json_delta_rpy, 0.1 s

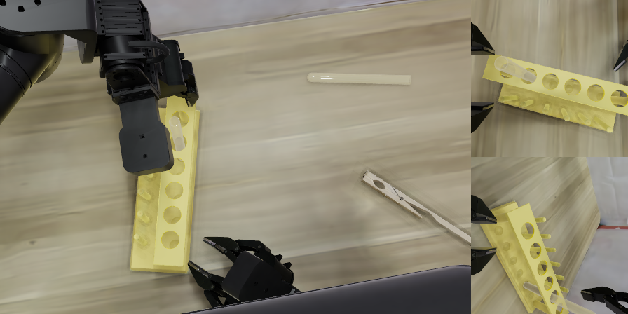R 223 51 61, 54 62 -57, 76 -65 0, 29. L 424 76 120, -4 -10 -99, -2 100 -10, 57. Camera 161 23 941, 21 -3 -98, -15 -99 0

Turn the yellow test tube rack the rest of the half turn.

{"right": {"position": {"x": -1.9, "y": 2.8, "z": 0.5}, "rotation": {"roll": 0.5, "pitch": -0.4, "yaw": -0.9}, "grip": 0.28}, "left": {"position": {"x": 0.8, "y": -2.0, "z": -0.3}, "rotation": {"roll": 0.9, "pitch": -0.5, "yaw": -1.7}, "grip": 0.54}}
